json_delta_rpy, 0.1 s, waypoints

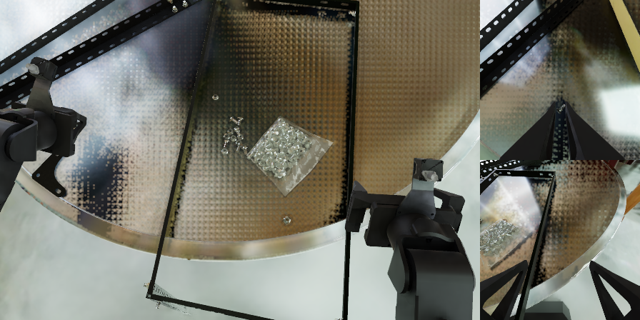R 449 -232 51, 79 0 -62, -1 -100 -2, 99. L 558 283 39, 60 -14 -79, -22 -97 0, 15. Camera 264 -45 607, 38 7 -92, 6 -100 -5

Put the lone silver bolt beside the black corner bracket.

{"left": {"position": {"x": -3.7, "y": 21.4, "z": -1.3}, "rotation": {"roll": -0.4, "pitch": -1.6, "yaw": -0.7}, "grip": 0.00}}
